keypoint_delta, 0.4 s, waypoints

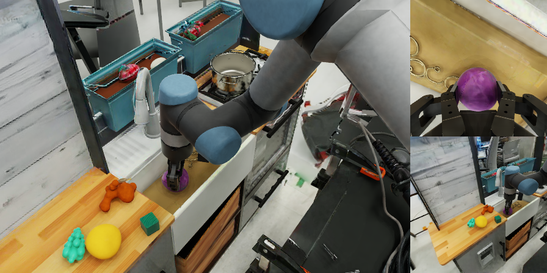R -71 719 584, -6 100 5, -14 4 -99, 49. Camera 660, 0 70 71, 100 0 0

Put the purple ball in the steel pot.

R519412526500502459505498541
